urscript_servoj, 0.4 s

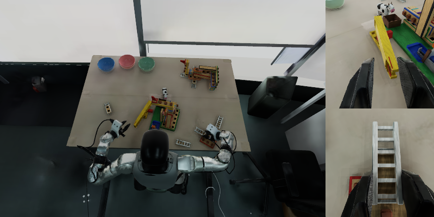R joints -16 -76 29 34 44 -15 69, 247 -296 38, 35 61 -71, 86 -50 0, 31. L joints 23 56 29 -31 -52 24 -30, 256 198 133, 79 -54 -30, -57 -82 1, 27. Camera -180 -18 1139, 48 0 -88, 4 -100 2
servoj([-0.2825, -1.3235, 0.5126, 0.5888, 0.7620, -0.2583, 1.1983]) # right
rq_move(158) # right
servoj([0.4070, 0.9804, 0.5003, -0.5446, -0.9053, 0.4184, -0.5271]) # left
rq_move(171) # left

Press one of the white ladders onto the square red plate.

servoj([-0.2886, -1.2905, 0.5397, 0.6162, 0.7322, -0.2585, 1.1905]) # right
rq_move(255) # right
rq_move(167) # left
